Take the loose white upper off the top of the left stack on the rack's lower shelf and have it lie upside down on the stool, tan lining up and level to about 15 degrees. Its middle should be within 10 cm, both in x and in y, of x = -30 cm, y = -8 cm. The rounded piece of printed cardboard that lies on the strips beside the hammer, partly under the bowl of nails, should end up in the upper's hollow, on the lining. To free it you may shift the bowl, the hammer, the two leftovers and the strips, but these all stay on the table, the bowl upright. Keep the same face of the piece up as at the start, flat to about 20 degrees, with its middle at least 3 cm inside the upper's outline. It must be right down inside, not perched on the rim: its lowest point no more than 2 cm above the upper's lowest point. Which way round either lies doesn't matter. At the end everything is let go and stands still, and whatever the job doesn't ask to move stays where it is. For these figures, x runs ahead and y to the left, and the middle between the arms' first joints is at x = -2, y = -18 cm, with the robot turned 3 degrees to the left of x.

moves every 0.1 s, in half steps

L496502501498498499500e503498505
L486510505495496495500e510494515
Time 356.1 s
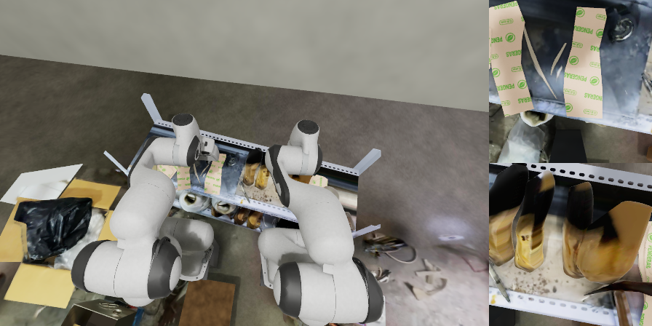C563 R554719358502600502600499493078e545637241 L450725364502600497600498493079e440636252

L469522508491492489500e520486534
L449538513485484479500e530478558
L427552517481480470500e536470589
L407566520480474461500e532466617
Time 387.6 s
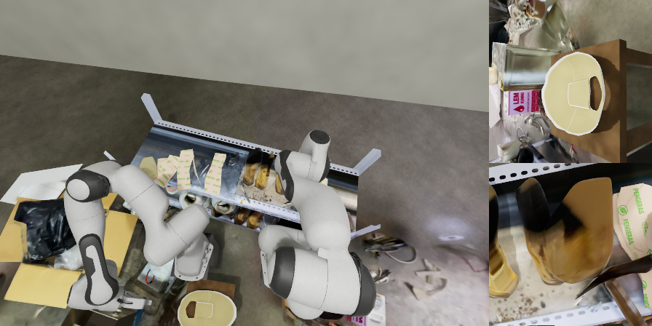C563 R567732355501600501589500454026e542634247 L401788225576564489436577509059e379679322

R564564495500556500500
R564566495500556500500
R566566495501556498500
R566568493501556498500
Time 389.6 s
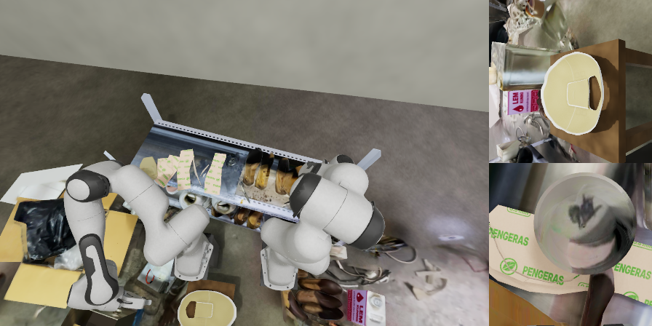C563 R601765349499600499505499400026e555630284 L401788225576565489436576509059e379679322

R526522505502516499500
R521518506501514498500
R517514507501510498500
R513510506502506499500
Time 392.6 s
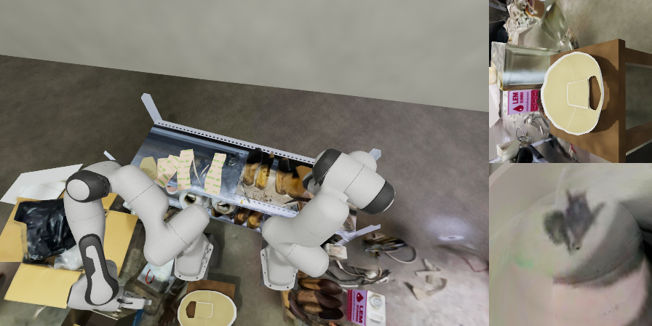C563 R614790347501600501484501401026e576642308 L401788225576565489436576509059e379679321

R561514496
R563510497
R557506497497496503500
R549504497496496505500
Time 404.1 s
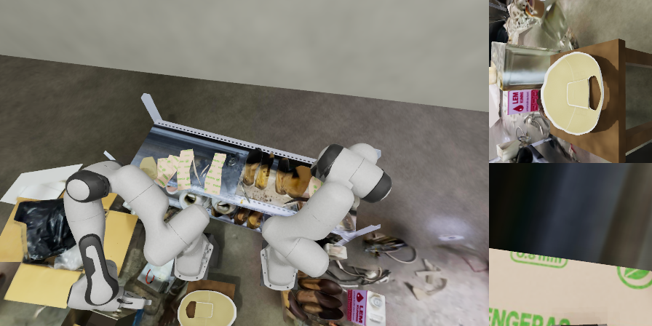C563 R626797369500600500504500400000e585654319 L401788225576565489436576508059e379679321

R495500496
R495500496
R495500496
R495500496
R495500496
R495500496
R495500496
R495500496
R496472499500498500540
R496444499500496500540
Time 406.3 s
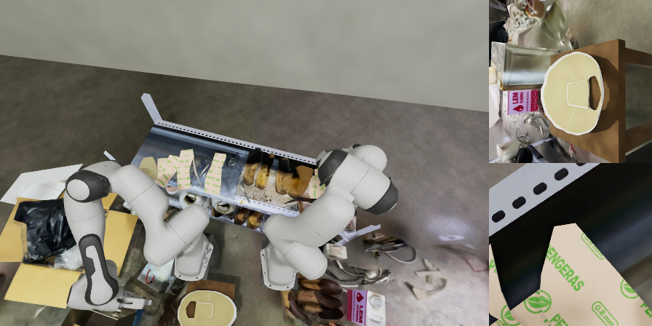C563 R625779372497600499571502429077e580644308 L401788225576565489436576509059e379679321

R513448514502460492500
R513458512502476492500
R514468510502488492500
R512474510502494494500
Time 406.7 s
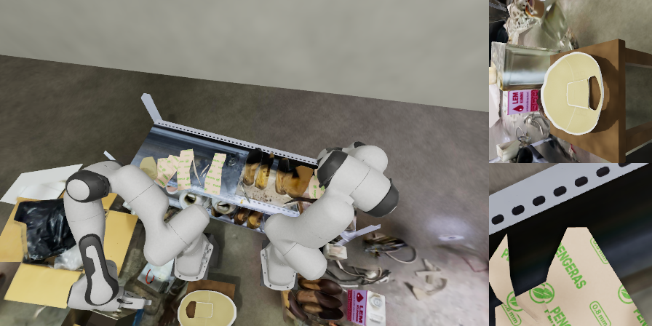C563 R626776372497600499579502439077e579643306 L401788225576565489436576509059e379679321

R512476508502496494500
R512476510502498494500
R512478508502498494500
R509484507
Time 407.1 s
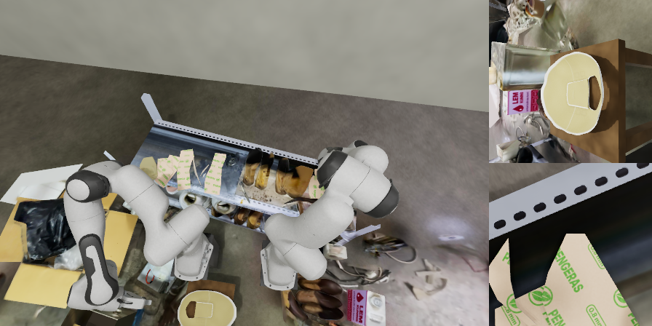C563 R627774373499600499580500440077e579642305 L401788225576565489436576509059e379679321

R503492503
hold
hold
R498504499
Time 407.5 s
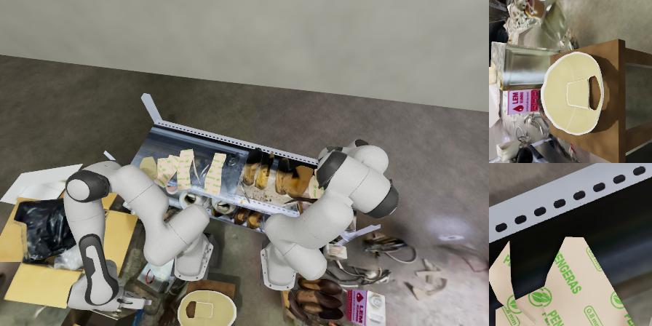C563 R627773373500600500580500441077e578642305 L401788225576565489436576509059e379679321

R498504499
R498504499
R498504499
R498504499
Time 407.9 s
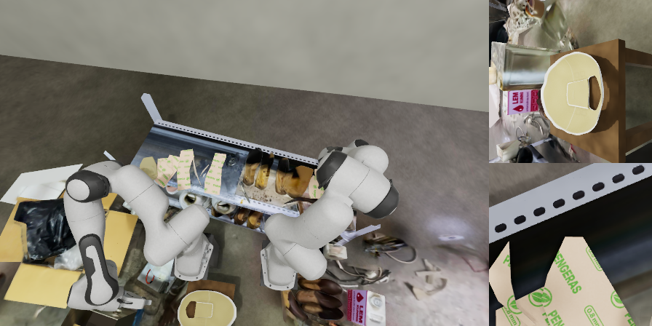C563 R627773373500600499580500440077e578642305 L401788225576565489436576508059e379679321

R498504499
R498504499
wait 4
R507530512
R514556523502498501500
R522580533
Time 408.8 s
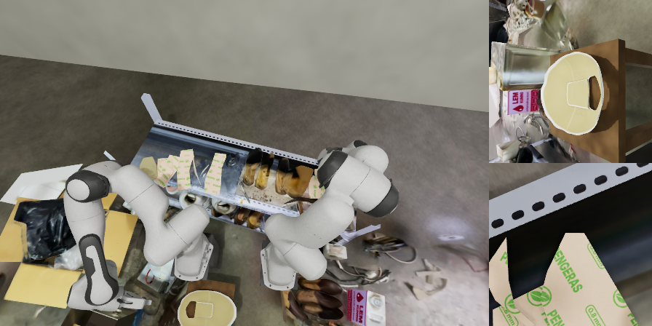C563 R627776373499600498580500440077e580644306 L401788225576565489436576508059e379679321

R526574534504498501500
R529578537504498499500
R530572535504496499500
R530566535505496497500
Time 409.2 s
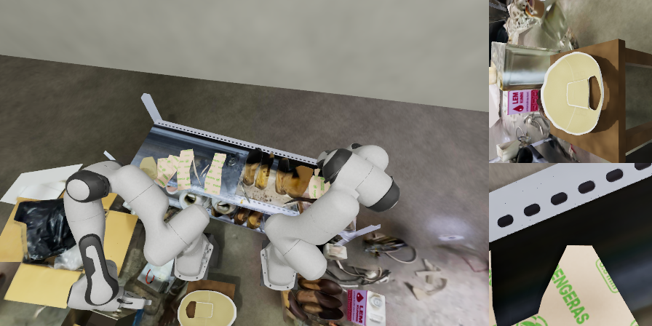C563 R629786376497600499581502441077e586650312 L401788225576565489436576508059e379679321

R526558532505496497500
R525546530505496497500
R521538522505496497500
R518532517504496495500
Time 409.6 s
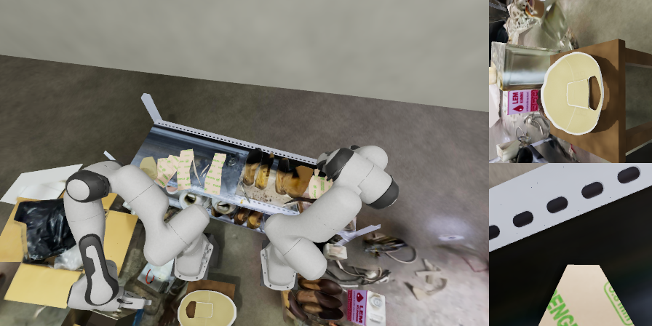C563 R630793378496600499581503441077e590655316 L401788225576565489436576508059e379679321

R517528515504496495500
R515526513504496495500
R515520513504498495500
R513518512504498495500
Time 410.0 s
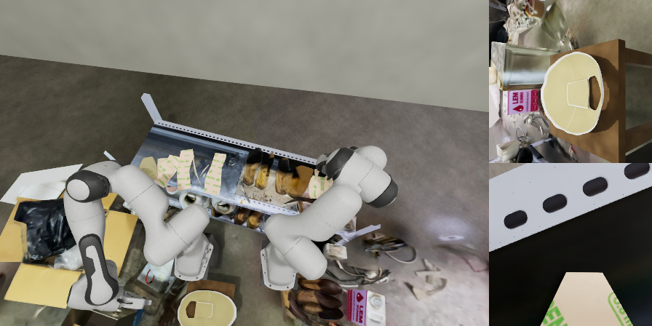C563 R630796379496600499581503441077e592657317 L401788225576565489436576509059e379679321

R514516510504498495500
R514516510504498495500
R514514510504498495500
R514512510504498495500
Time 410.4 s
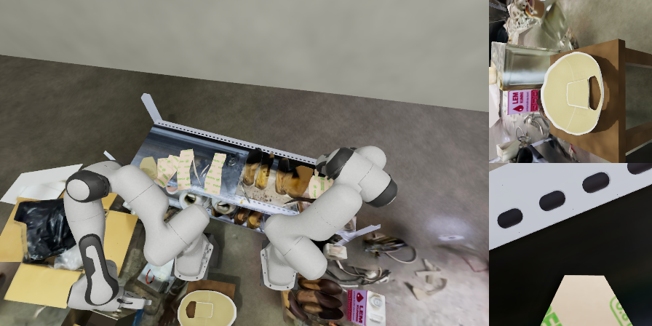C563 R630798379496600499581503441077e592659318 L401788225576565489436576509059e379679321

R513508512504498495500
R513506512504498495500
R514504510504498495500
R514504510504498495495
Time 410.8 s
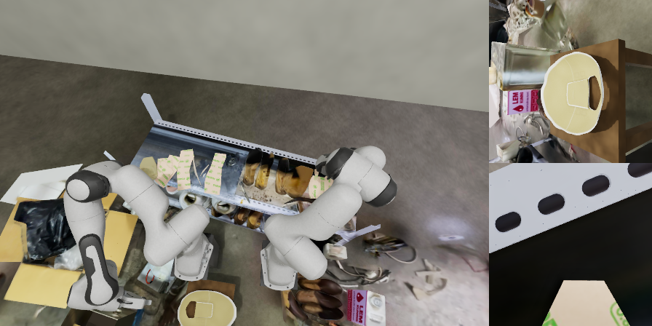C563 R631798379497600500581502441076e592659318 L401788225576565489436576509059e379679321

R510504507503498497495
R507504506501498498495
R503502503500498500495
R503502503500498500495
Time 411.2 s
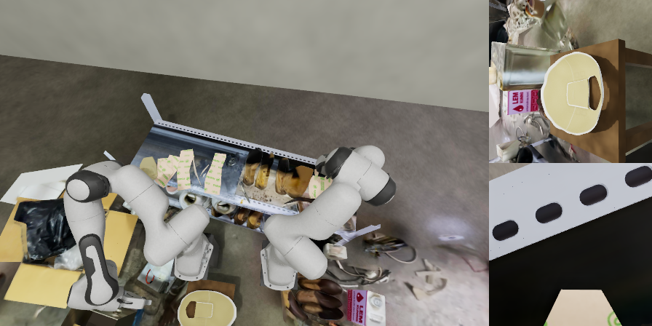C563 R632799380498600500581502441063e592659319 L401788225576565489436576509059e379679321

R501502502502498501495
R500502500500498500495
R502502499500498500495
R498502499502498501495
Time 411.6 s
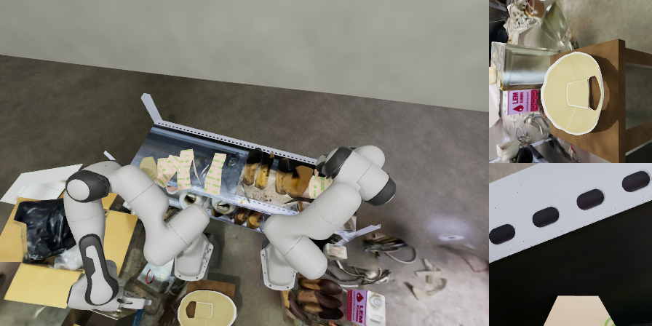C563 R632799380499600500581501442055e592660319 L401788225576565489436576509059e379679321

R496502501501500502495
R496502501501500502495
R496502501501500502508
R496502501
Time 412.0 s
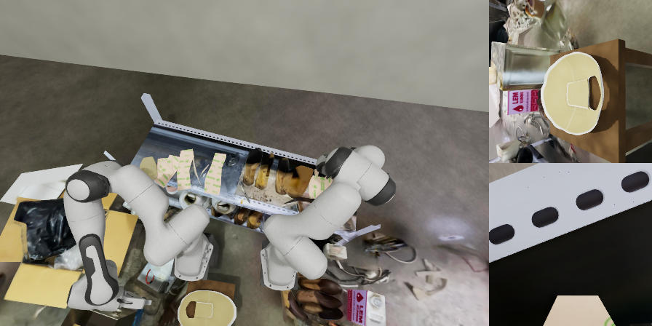C563 R632799380499600500582501442054e592660319 L401788225576565489436576509059e379679321

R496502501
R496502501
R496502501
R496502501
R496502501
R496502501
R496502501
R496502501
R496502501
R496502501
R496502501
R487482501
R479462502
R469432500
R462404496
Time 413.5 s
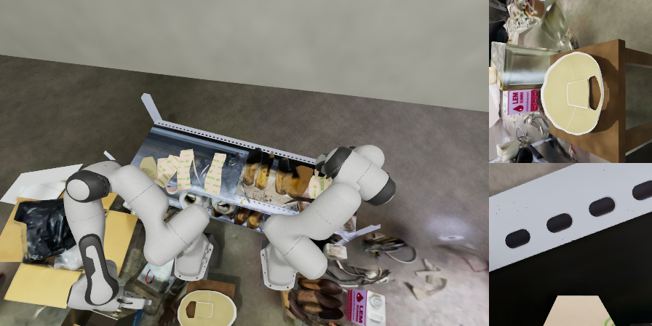C563 R632798381499600501582502443054e592659319 L401788225576565489436576508059e379679321

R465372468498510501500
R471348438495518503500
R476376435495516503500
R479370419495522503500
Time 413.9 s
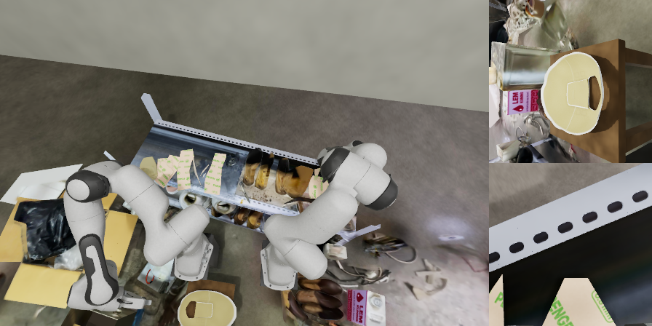C563 R631781380500600503580502440049e584648311 L401788225576565489436576508059e379679321

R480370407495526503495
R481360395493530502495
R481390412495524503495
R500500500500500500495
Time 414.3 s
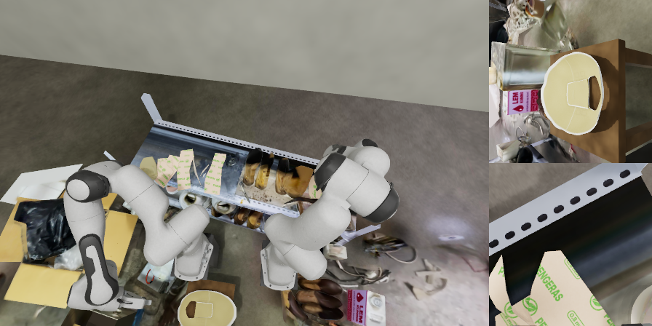C563 R632765371501600502574501433039e576640302 L401788225576565489436576508059e379679321

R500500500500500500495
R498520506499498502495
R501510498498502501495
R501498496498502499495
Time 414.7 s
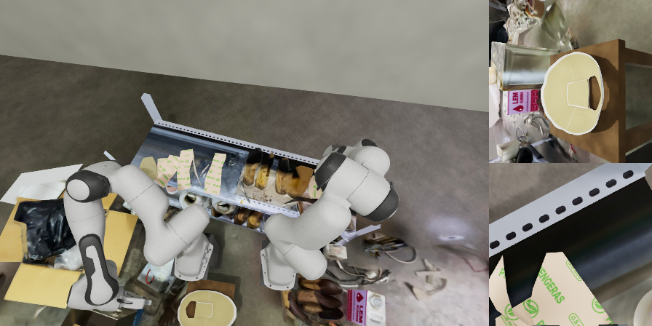C563 R632767372501600503574501433025e576640303 L401788225576565489436576509059e379679321

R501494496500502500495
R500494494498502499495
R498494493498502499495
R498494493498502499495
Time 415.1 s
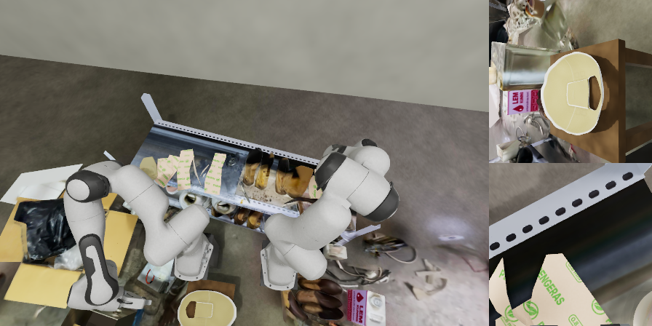C563 R632767372501600503574501433013e576640303 L401788225576565489436576509059e379679321

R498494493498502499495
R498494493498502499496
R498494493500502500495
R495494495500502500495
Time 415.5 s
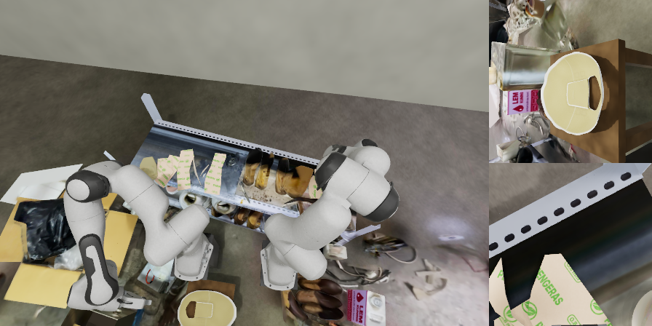C563 R632767372501600502574501433000e576640303 L401788225576565489436576509059e379679321

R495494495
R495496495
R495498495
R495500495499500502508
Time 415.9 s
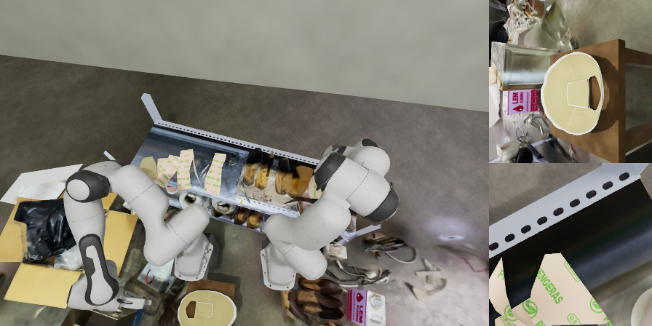C563 R632766372501600503574501433000e576640302 L401788225576565489436576509059e379679321

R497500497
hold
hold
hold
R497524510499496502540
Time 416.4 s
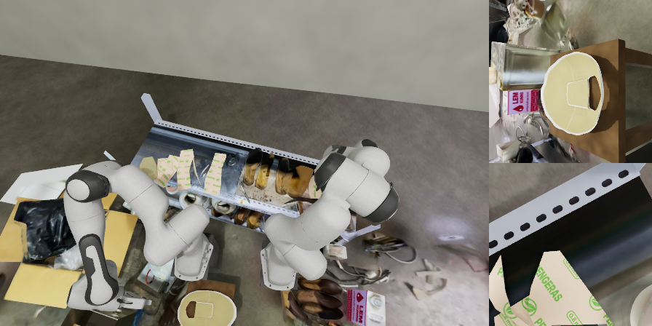C563 R632767371501600502574501432007e576640302 L401788225576565489436576509059e379679321

R495548517499492502540
R493572525499490502540
R495590532499488502540
R501600542500486500530
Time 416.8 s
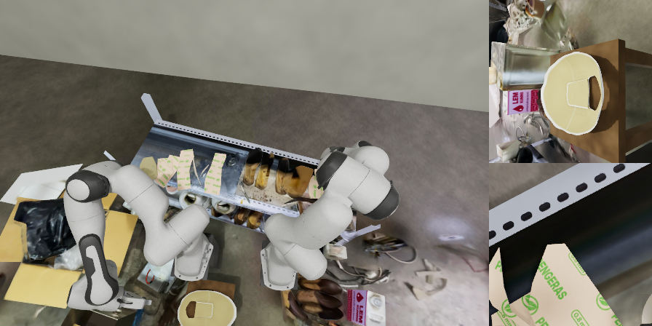C563 R629773372499600500575501434071e578642305 L401788225576565489436576508059e379679321

R504604547502484499513
R507602550502484499500
R509596548503486497500
R512580541503488497500
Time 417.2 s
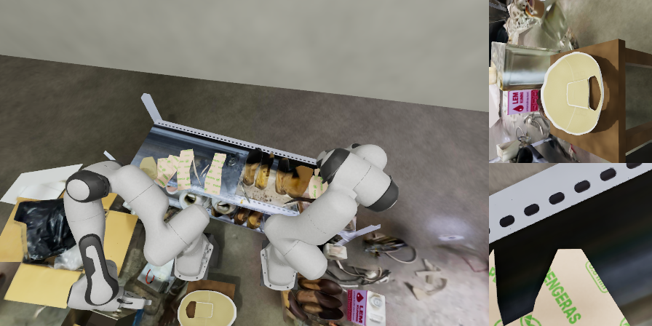C563 R628785376498600500579502438078e584648311 L401788225576565489436576509059e379679321

R515570535503490497500
R515560527503492497500
R516552523504492495500
R515542521504494495500
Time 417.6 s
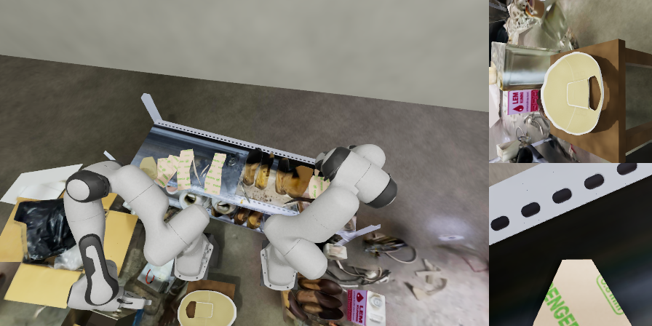C563 R628791377497600500579502439078e587653315 L401788225576565489436576509059e379679321

R514538518504494495500
R514538518504494495500
R514538518504494495500
R514538516504494495500
